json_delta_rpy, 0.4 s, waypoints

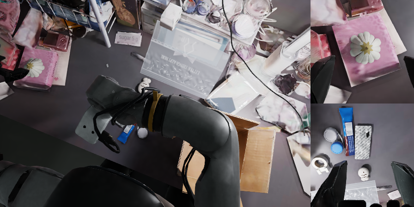R 198 128 141, 7 7 -100, 21 97 8, 51. L 213 438 113, 61 -8 -79, -11 -99 1, 76. Camera 99 -14 727, 24 10 -97, 37 -93 0

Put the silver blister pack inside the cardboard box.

{"right": {"position": {"x": 2.3, "y": 11.1, "z": -70.7}, "rotation": {"roll": -14.0, "pitch": -10.3, "yaw": 1.4}, "grip": 0.62}, "left": {"position": {"x": 0.2, "y": -0.2, "z": 0.0}, "grip": 0.94}}
